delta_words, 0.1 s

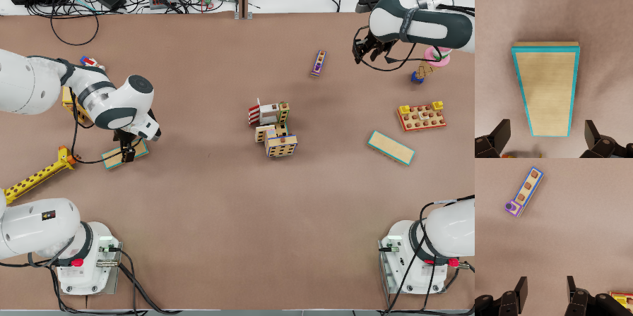R 419 833 666, -1 100 0, 98 1 22, 50. L -434 996 404, -46 86 -22, 42 0 -91, 88. Camera 1038, -1 94 35, 100 1 0

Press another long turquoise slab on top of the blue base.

R right 0 close 1 L left 2 down 20 near 1 tipaway 0 close 1
